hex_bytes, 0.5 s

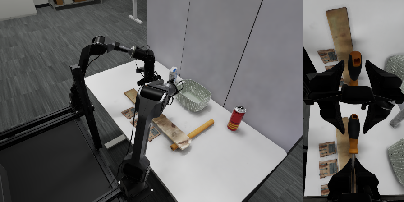R 32 737 822, -27 80 53, 90 1 44, 6. L -10 732 913, -1 100 0, 89 1 46, 58. Camera 840, 0 67 74, 100 -1 0

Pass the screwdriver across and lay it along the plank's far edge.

80A80380E7FE8017FFFFF8267EE6B176C7BC803617
